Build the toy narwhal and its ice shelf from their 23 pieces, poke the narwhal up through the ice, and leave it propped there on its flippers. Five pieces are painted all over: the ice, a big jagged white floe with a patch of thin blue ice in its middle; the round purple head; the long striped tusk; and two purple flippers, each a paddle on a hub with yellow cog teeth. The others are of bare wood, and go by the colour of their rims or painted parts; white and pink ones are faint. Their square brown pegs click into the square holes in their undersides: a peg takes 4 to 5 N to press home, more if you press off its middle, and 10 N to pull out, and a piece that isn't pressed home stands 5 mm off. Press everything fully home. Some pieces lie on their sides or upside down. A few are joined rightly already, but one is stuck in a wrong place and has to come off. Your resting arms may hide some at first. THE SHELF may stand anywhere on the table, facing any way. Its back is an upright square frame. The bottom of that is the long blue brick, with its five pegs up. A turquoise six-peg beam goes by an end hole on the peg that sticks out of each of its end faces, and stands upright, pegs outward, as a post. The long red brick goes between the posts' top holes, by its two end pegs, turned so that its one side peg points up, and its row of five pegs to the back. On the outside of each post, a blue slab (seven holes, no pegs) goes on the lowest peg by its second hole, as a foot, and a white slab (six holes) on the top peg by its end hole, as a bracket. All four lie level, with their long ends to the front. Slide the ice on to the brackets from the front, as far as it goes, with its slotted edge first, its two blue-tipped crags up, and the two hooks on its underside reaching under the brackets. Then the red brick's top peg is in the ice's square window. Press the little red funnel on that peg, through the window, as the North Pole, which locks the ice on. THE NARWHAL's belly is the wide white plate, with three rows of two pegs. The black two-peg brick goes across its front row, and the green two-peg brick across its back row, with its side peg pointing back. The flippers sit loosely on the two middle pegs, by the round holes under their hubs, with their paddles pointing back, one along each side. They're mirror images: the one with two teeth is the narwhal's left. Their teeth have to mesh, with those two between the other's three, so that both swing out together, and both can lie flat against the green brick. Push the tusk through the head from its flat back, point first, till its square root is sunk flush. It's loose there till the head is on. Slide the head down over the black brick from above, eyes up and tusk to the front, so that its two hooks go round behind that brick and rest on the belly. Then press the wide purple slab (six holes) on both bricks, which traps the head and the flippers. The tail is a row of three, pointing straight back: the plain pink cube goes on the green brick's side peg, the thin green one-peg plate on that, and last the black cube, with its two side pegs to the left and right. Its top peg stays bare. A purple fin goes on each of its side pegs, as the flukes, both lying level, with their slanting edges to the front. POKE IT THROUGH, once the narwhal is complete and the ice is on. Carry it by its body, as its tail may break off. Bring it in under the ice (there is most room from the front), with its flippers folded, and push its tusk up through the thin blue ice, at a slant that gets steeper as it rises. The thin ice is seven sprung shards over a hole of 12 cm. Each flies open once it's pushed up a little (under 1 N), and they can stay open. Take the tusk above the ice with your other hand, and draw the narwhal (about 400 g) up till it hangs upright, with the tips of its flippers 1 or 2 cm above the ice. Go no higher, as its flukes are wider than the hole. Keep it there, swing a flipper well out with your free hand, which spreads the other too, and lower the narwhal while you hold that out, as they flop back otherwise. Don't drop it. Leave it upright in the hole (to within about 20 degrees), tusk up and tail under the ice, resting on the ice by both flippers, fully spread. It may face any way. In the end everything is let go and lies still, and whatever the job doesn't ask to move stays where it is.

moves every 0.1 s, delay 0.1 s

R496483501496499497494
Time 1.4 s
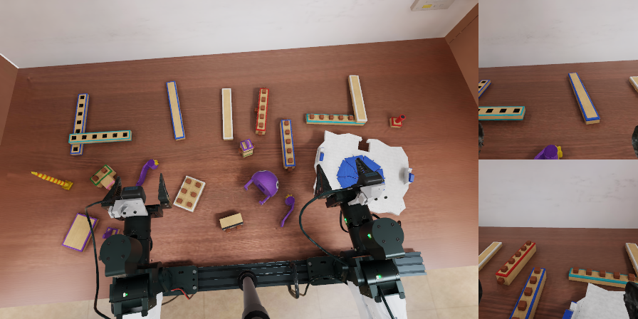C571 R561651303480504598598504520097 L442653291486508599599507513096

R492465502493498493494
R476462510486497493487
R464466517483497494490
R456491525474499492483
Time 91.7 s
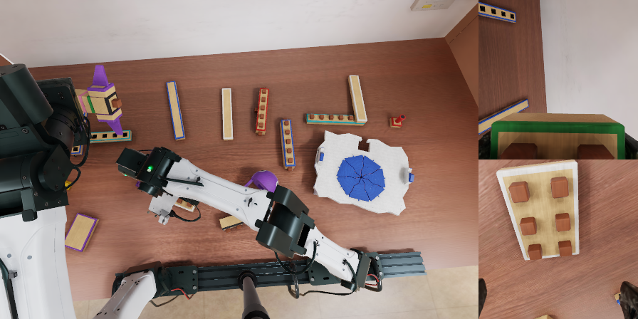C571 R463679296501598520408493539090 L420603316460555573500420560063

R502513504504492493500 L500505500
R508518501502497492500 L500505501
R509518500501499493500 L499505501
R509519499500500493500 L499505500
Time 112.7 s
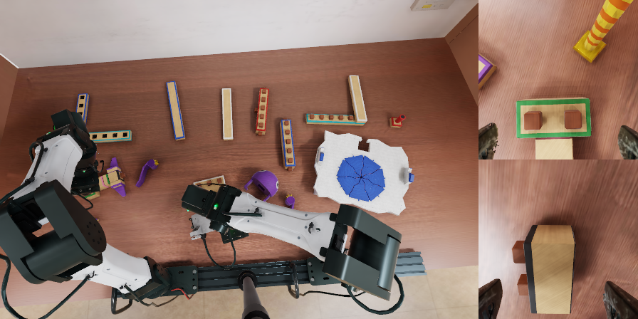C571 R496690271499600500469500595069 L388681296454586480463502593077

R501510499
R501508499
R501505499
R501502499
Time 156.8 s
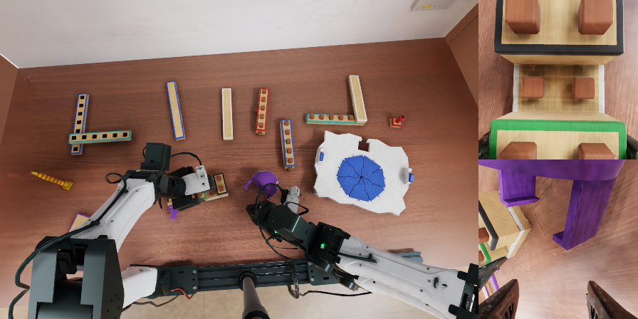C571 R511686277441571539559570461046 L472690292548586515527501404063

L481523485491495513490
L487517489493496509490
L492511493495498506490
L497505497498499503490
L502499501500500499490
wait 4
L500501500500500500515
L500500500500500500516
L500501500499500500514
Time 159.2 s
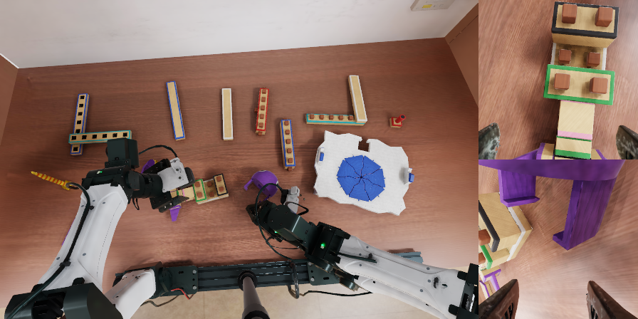C571 R511686277441571539559570461046 L456675291549583528544504410071

L424490506517484490493
L421492503519485489490
L420492502521485490493
L419490501523485492490
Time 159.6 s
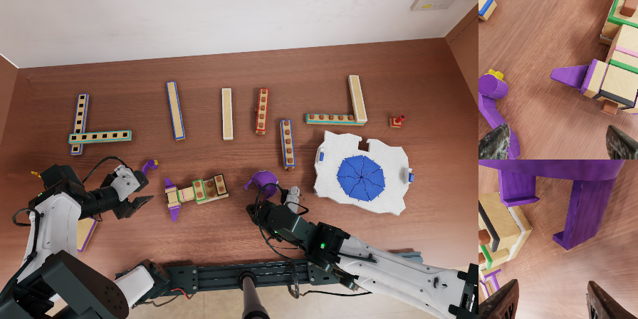C571 R511686277441571539559570461046 L429676289549572550567506426058

L418491500522484493493
L417491499522483493491
L417492498521481493494
L416492497521480493491
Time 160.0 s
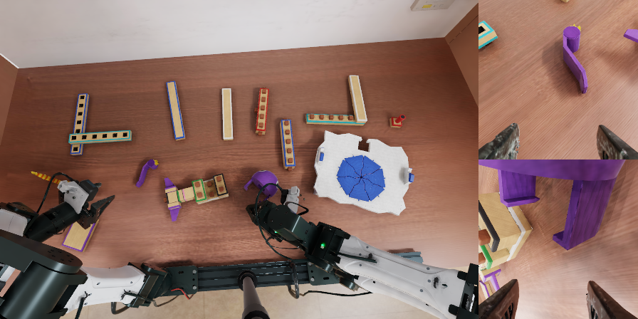C571 R511686277441571539559570461046 L402677286542555572583508445047

L416492496520479493493
L422492496518479491500
L428492495515479489500
L439493496513482491500
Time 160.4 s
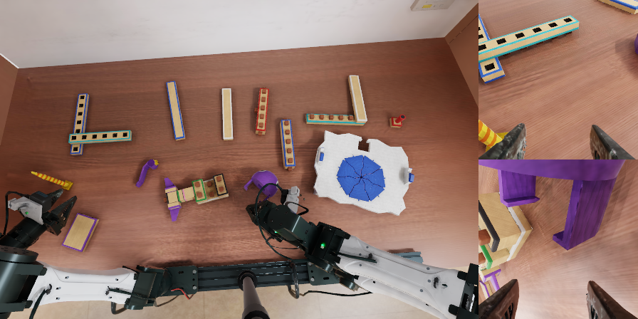C571 R511686277441571539559570461046 L377678283529538588594507466041

L446494495511485493500
L461495496509489495500
L471496496507491496500
L490500499504495496500
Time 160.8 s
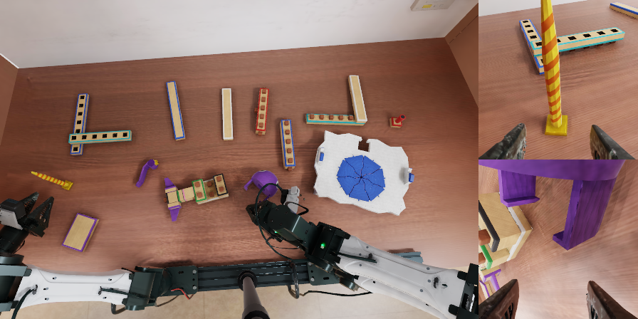C571 R511686277441571539559570461046 L365678282519528594598505479041

L503503502502499495500
L507504502501500495500
L508505502501501496500
L506505501501500497500
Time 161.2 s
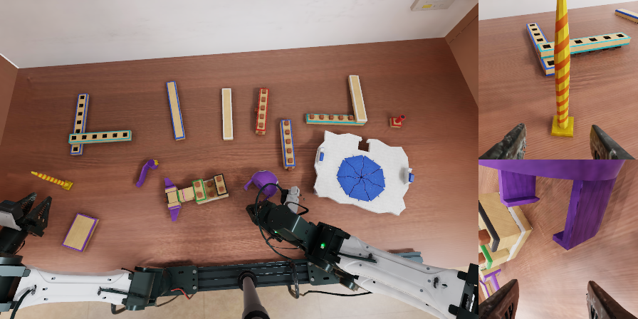C571 R511686277441571539559570461046 L365679282519526595598503480041

L504503501
L503503501
L501502501
L502502501
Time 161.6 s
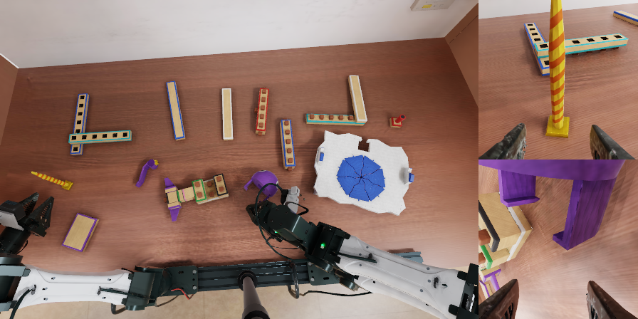C571 R511686277441571539559570461046 L365679282519526595598502480041

L502502501
L502502501
L502501501
L502501501
hold
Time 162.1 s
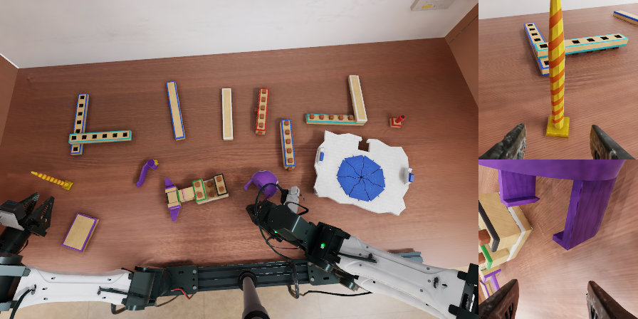C571 R511686277441571539559570461046 L366679282519526595598502480040

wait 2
L496501514499503500500
L493501525499506500500
L491501527499506500500
L497500522
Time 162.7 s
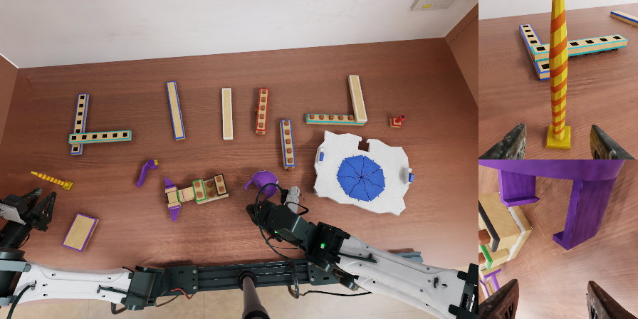C571 R511686277441571539559570461046 L365680289525526593597502474040

L502499516
L508498513499499496500
L510492511499499494500
L507485510499498497500
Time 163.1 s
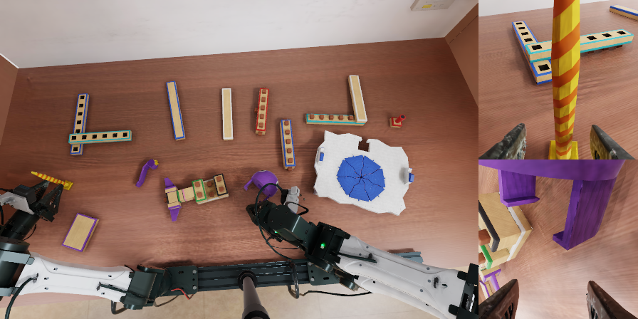C571 R511686277441571539559570461046 L367685294526526593596501473040

L502482506
L501486503
L499491500500499499500
L499495499
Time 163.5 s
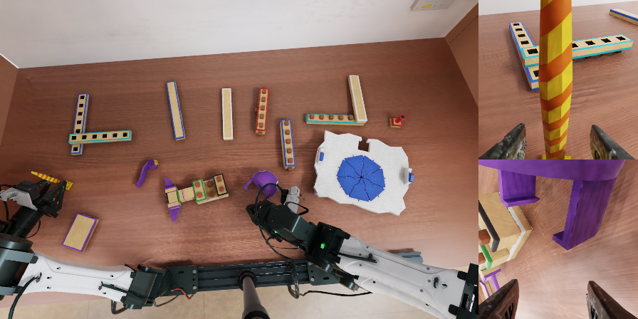C571 R511686277441571539559570461046 L368684295525526593597499474040

L499496500
L499497500
L499499499500501501500
L499498499
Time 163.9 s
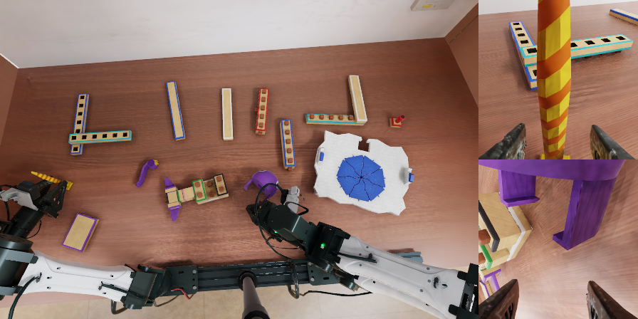C571 R511686277441571539559570461046 L369684295525526593597498474040

L497498500
L494497501501500504500
L494497501501500503500
L495497501
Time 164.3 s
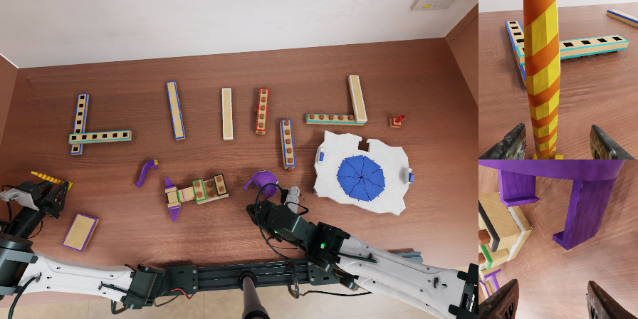C571 R511686277441571539559570461046 L370685295526526593596498474040

L495497501
L495497501
L495497501
L495497501
L495497501
L495497501
L495497501
L495497501
L486490503502500506500
L478483506503500510500
L485488504502500507500
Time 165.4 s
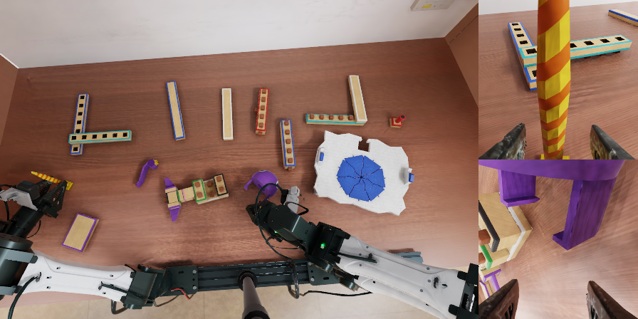C571 R511686277441571539559570461046 L367683296525526593596502474040

L496496500501500502500
L503502498500500499500
L505504498499500498500
L507506497
L509507496499500496500
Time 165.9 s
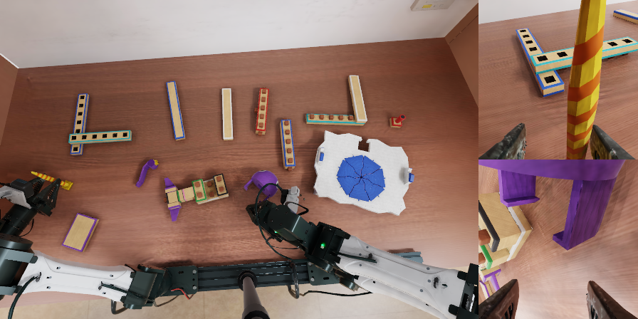C571 R511686277441571539559570461046 L366682296525526593596504473040

L510508496499500496500
L507506497
L506505497
L504504498
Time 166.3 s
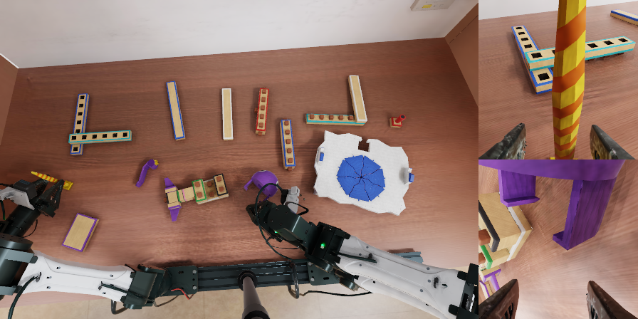C571 R511686277441571539559570461046 L367683296525526593596502473040

L504504498
L504504498
L505504498
L504504498
L503503498
L502502499
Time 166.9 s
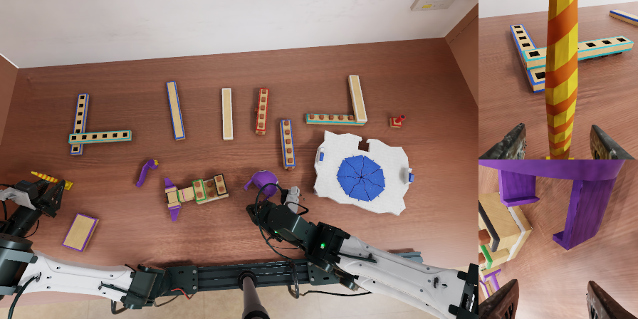C571 R511686277441571539559570461046 L368683295526526593596501473040

L502502499
L502502498
L502502498
L502502499
L501502499
L502502499
L502502499
L502502498
L502502499
L502502499499500499460
L502502499499500499460
L502502499499500499484
